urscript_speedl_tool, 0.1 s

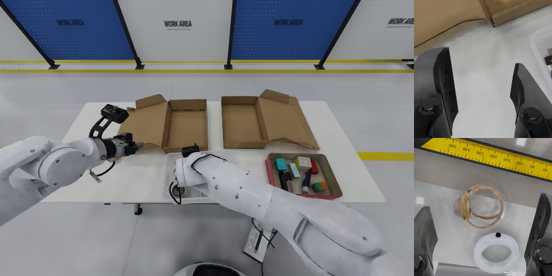R -41 644 245, -4 96 27, 98 -1 18, 67. L -255 461 308, 26 71 66, 93 0 -37, 40. Camera 682, -1 82 58, 100 1 0

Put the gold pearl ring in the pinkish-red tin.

speedl(in_tool([-0.008, -0.001, 0.021, 0.00, 0.00, 0.00]), a=5) # right
rq_move(110) # right
speedl(in_tool([0.000, 0.000, 0.000, 0.00, 0.00, 0.00]), a=5) # left
rq_move(168) # left
